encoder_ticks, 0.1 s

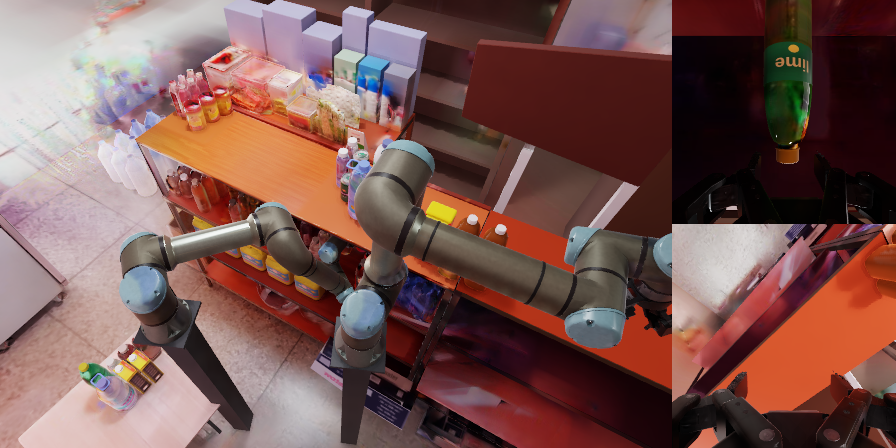R joints -22 -90 90 -106 -71 -39, 3 -901 754, 23 -36 -91, 93 37 9, 88. L joints 30 6 55 -233 -57 -4, 671 -283 225, 90 -43 -12, 43 90 0, 60. Camera -480 -291 1541, 63 8 -77, 12 -99 0
1799,1020,3074,844,1245,1606,88,2392,2117,2670,-602,1403,2000,60

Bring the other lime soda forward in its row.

1799,1020,3074,844,1245,1606,88,2399,2130,2635,-579,1396,2001,60
